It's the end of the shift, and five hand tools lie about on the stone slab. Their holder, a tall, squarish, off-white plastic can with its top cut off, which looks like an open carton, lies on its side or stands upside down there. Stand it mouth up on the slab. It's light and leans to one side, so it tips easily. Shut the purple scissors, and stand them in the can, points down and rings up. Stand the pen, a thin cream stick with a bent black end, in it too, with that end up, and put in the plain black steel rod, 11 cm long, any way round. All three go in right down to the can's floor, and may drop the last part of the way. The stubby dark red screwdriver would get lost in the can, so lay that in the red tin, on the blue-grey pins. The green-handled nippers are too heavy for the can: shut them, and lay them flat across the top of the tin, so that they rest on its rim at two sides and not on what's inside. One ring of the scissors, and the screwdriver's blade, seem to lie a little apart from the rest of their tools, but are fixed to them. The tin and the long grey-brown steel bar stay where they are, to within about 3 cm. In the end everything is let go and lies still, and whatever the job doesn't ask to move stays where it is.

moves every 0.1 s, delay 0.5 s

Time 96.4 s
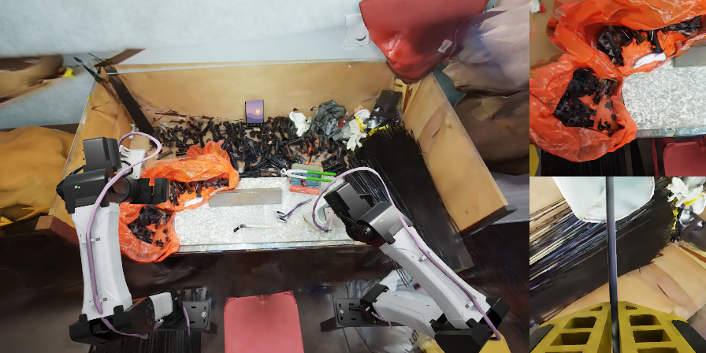C559 R569685334537570561476444579003 L420670338499589546600501500094

R487533512493500498498
R480536514488500496498
R480529513489500497498
R480524510490500499498
R482517505492500501498
R481516505491500501498
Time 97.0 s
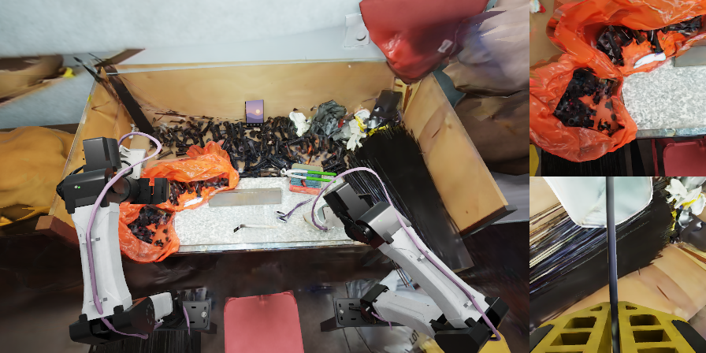C559 R569688335538570560476445580003 L420670338499589546600501500094

R483519502490500500498
R487517498491500499498
R490515496492500499498
R491513495493500500498
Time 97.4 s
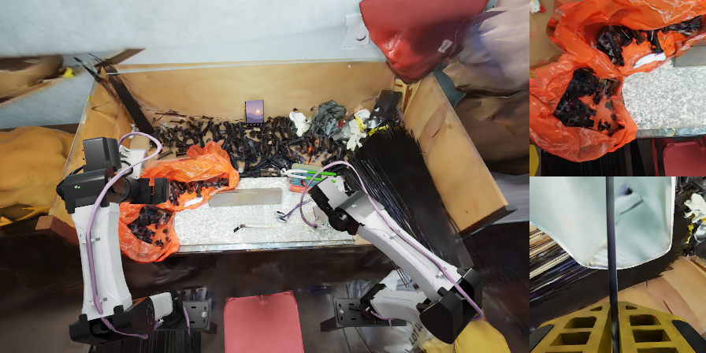C559 R564695340542574553474454585003 L420670338499589546600501500094

R492514495493500500498
R491514495494500499498
R491514495494500499498
R491513495494500499498
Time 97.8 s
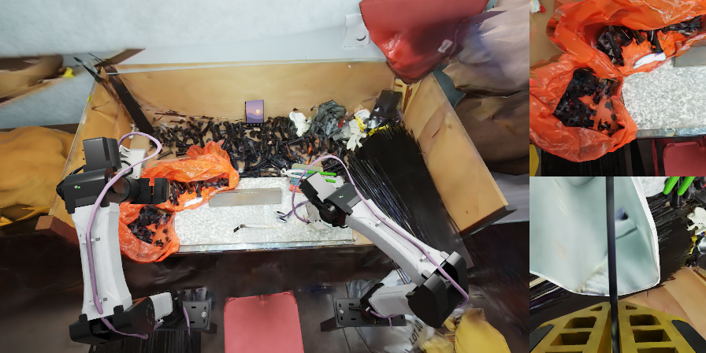C559 R560699343543576549473459587003 L420670338499589546600501500094

R494511495495500500498
R496509494495500500498
R497507493495500500498
R497507493495500500498
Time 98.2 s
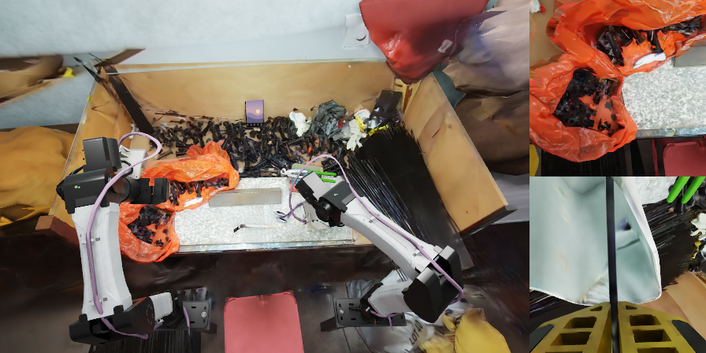C559 R558701343543577547473461588003 L420670338499589546600501500094

R497507494496500500498
R497508493496500500498
R498507494496500499498
R499506495496500499498
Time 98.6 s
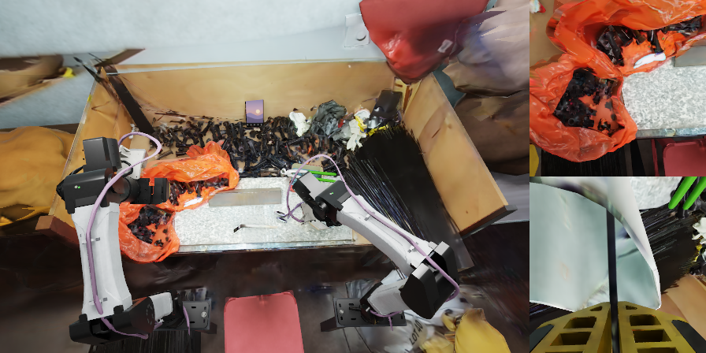C559 R557702344543577546474462589003 L420670338499589546600501500094

R500504496
R501502498
hold
hold
R500499500501499500514
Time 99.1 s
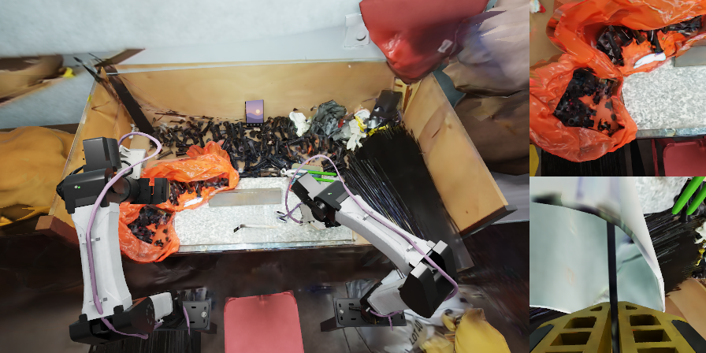C559 R557703342543579544474464590003 L420670338499589546600501500094

R500499500501499500514
R500499500501500500511
hold
hold
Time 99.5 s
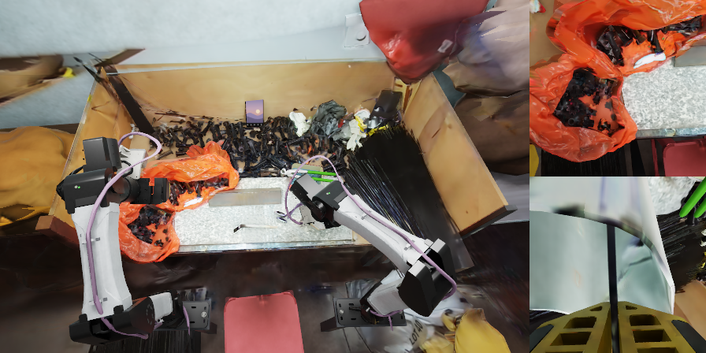C559 R557704342543579543474466590003 L420670338499589546600501500094

hold
hold
hold
hold
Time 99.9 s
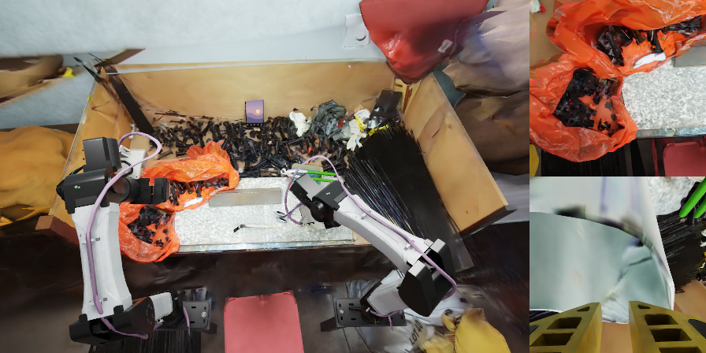C559 R557704342543579543474466590015 L420670338499589546600501500094

hold
R500485495 L507507500500505499500
R498471490 L513514500501510499500
R498458486 L519519500501515499500
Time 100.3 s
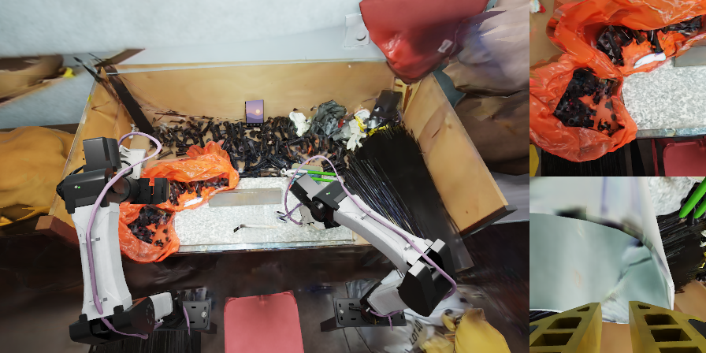C559 R556704342543579543473466590015 L420670338499589546600501500094

R500464489 L516512501503513499500
R508471488499505503500 L520512503505516499492
R514478487498509505500 L525518504506520498492
R518483490499514511500 L532526502505525497491
R521489492500518516500 L535527503505527497495
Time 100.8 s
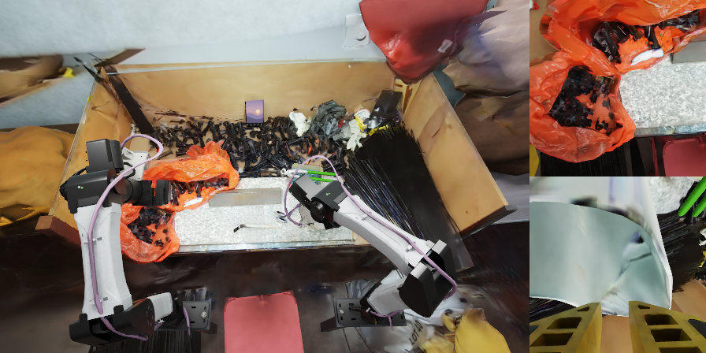C559 R555698340542579544473464589015 L423675337503590543600500495094

R523494493500521519500 L535525505507528497493
R520498494500520521500 L535524506508528497495
R516501495500520521500 L535524506508528496493
R515502496500519522500 L535523506508528496500
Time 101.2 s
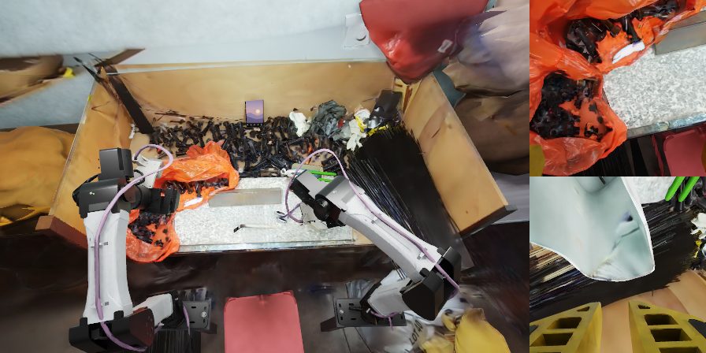C559 R556691338541580543479462590015 L429682337512590543598498478085

R513503498501519522500 L536524505507529496494
R512503499501519523500 L536525505507529496500
R511503500502519523500 L536527504507529495493
R511502500502518524500 L536529504506529495495
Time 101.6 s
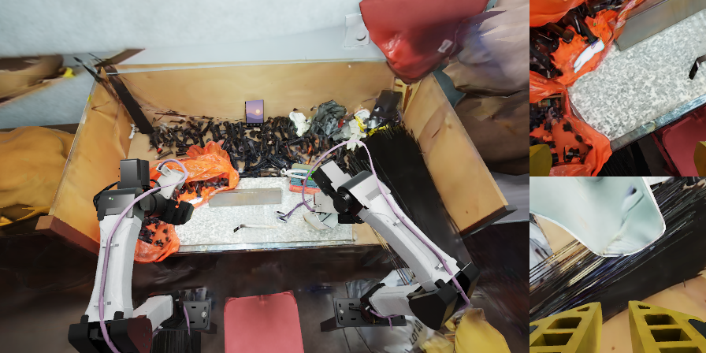C559 R565688336535586537507459591015 L439693337525588539589495454077

R510502501503518524500 L536529504505528495493
R509501502503518524500 L536529504505529495495
R509500503503518524500 L536529503505528494493
R509500504504518524500 L536530502505528494495
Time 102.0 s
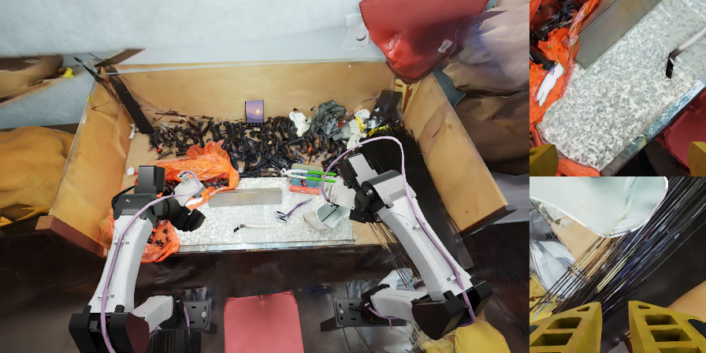C559 R573688335525592531534462586015 L449701337538586534573495432069

R509500504504517524500 L536529500505528494493
R508499504505517524500 L537529500505529494500
R508498505505517524500 L536529500505529494494
R508498506506517524500 L536530499505529494500
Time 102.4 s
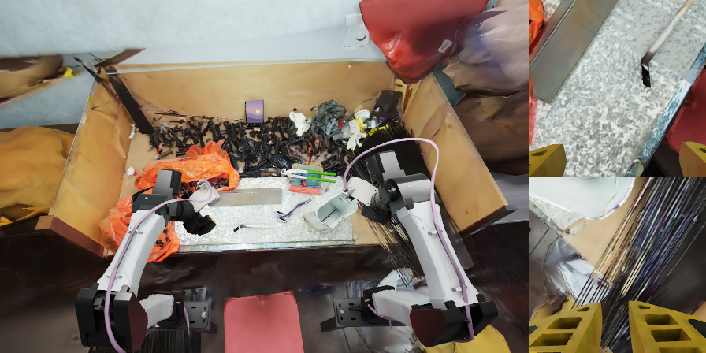C559 R580689333514595529559469575015 L459712337548585524552494415061

R509497506506517524500 L525520498504521494500
R509496506506517524500 L515510497503513495500
R510495507507517524500 L508501497502506495500
R509496507506517524500 L505500496500504496500
